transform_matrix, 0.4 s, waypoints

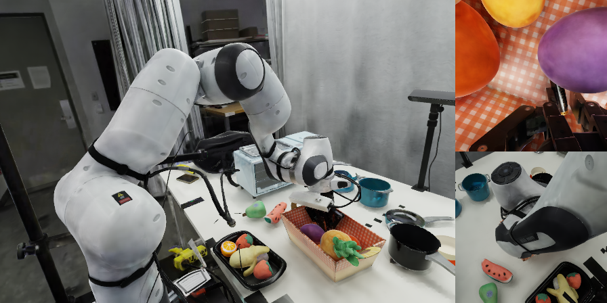R 612 91 24, 1 -10 -100, -20 98 -10, 22. Camera 34 -410 614, 41 85 -33, 87 -47 -13
matrix: -0.980 -0.197 0.014 0.612 -0.197 0.975 -0.098 0.091 0.005 -0.099 -0.995 0.024; gripper: 0.022

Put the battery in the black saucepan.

matrix: -0.980 -0.196 0.015 0.611 -0.197 0.976 -0.097 0.091 0.004 -0.098 -0.995 0.027; gripper: 0.000
